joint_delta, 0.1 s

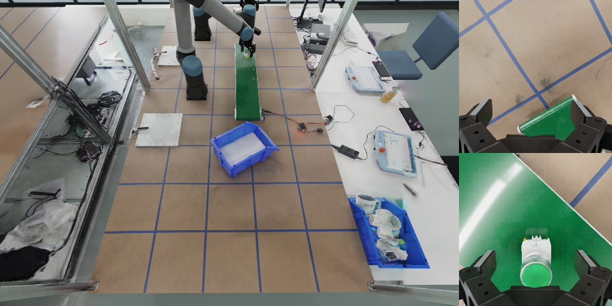R joints -157 -85 125 -130 -90 -17, 353 -54 101, 0 0 -100, 64 -77 0, 85. L joints -217 -105 121 -106 -90 -93, 374 236 231, 0 0 -100, 83 -56 0, 85. Camera 216 -1420 996, 0 50 -86, 100 -1 0

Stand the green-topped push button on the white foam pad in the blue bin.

R499503501495500500496 L500500500500500500501
